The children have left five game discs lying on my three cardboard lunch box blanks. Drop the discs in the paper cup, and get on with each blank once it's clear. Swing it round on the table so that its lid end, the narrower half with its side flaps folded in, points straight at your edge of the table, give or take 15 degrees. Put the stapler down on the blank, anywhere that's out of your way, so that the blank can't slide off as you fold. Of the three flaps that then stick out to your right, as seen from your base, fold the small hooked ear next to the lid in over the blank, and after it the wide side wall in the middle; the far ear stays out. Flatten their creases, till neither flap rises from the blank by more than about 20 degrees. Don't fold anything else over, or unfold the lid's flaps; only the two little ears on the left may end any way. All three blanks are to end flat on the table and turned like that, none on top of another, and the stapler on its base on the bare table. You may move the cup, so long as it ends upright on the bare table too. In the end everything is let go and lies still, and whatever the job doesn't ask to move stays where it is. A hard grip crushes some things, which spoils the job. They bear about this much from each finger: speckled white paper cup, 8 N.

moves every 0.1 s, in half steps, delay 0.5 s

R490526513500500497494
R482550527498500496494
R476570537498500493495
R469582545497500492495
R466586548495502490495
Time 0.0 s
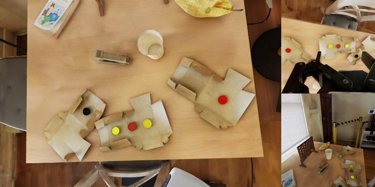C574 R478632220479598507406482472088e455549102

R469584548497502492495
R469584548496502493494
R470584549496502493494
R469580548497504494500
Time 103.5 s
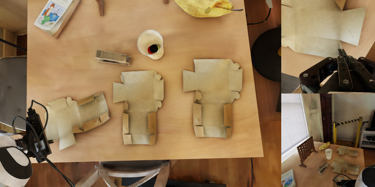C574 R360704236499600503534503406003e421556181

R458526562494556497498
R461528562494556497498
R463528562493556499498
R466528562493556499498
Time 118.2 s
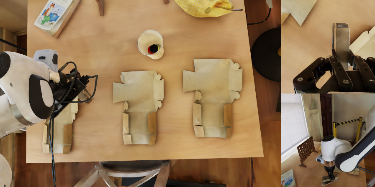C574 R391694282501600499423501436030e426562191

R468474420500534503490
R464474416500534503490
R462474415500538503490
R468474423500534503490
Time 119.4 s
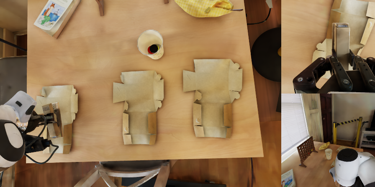C574 R368694253501600500401501485030e419555177

R501504473500510503490
R499504475499508501490
R499504477499506501490
R498504479499506501490
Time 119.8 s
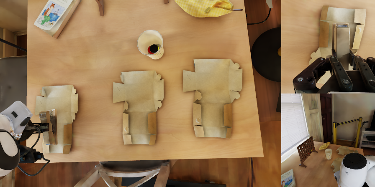C574 R365695248501600500400501492030e418554175

R498504479499506501490
R501502482
R502496486
R505494489
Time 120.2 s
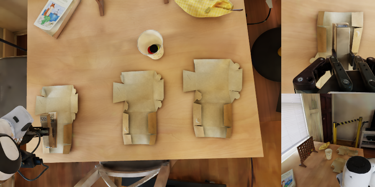C574 R364697245501600500400501497030e417554174

R505490491
R505490491
R505490491
R508490491
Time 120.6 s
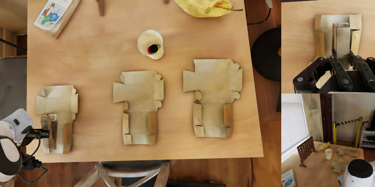C574 R363698244501600500400501499030e416555174

R507490493
R505490491
R503490494
R501492496
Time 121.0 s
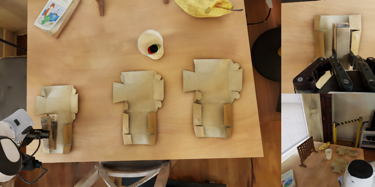C574 R363699244501600500400501500030e416555174

R501494499
hold
hold
hold
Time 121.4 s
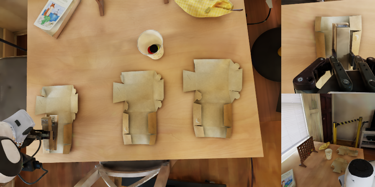C574 R363698243501600499400501501030e417554174

hold
hold
hold
hold
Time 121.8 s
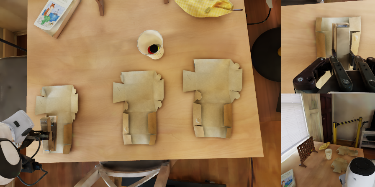C574 R364697243500600500400500500030e417554173

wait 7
R500514500
R500526500
R500536500
R497542503
R493544504
R492544506
R489532506
R489520506
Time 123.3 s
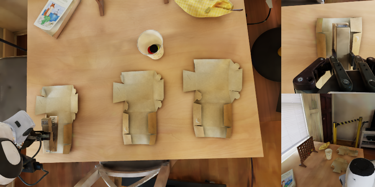C574 R364698242501600499400501500030e417554174

R486508506
R486506506
R487506505503500503523
R489508503503500503523
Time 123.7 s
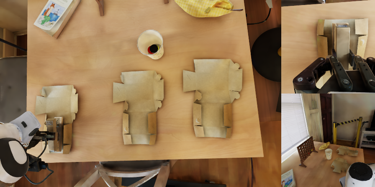C574 R365705241502600498400502500030e414556176

R489506503501500501523
R493506502501500501515
R497504503500500500506
R501504501
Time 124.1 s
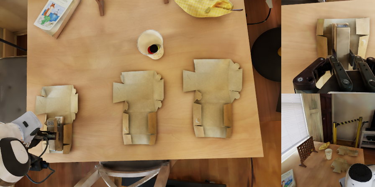C574 R365705242501600499400501500030e414557176

hold
hold
hold
hold
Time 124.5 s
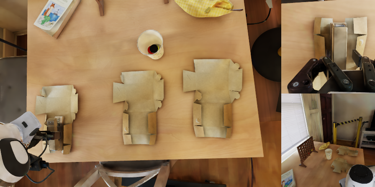C574 R363706242500600500400500499053e413557177

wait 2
R500470500
R500442500
R520420508500500508489
R544408512498500514489
R574428518496500524473
R594456517495498528481
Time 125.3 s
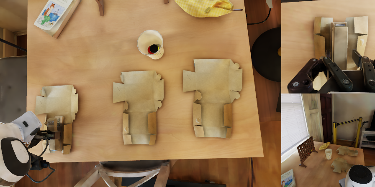C574 R364706243501600500400501500053e413557177

R595480516498498528483
R590504516501496531479
R582520515502496532487
R574526515502496530489
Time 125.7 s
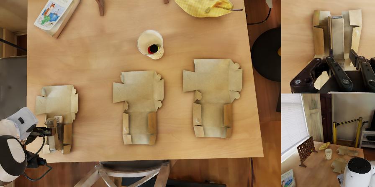C574 R365697248493600501400493501040e419554176

R566538518504496525491
R551546516502496521492
R537548513503496517493
R524544512502496513500
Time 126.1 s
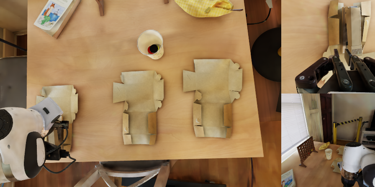C574 R377695252478598499402478502016e427552177

R509540511503496508500
R500534508503496506500
R494530506
R494526506
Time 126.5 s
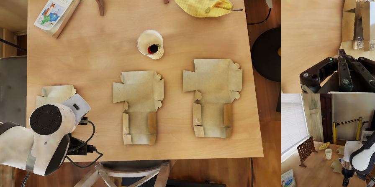C574 R388700255465594499407465502001e433553182

R496524504
R499524504
R499524504
R502520504
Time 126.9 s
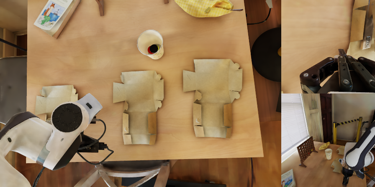C574 R391706256460592499408460502001e435556188

R502514504
R502508504
R502504504
hold
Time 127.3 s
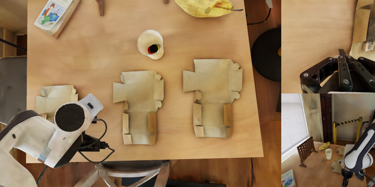C574 R390709256460591499409460501001e435559190

hold
hold
R490502499
R479502499
